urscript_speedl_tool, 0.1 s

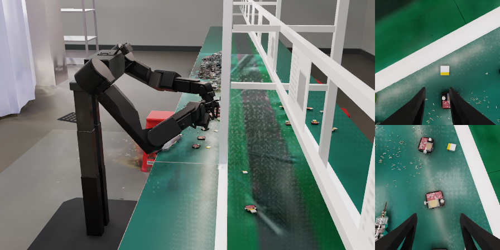R 70 706 1899, 20 81 55, 94 1 -34, 59. L 149 709 2071, 31 93 -21, -56 0 -83, 33. Camera 785, 0 34 94, 100 0 0

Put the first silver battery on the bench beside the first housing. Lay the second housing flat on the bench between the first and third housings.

halt
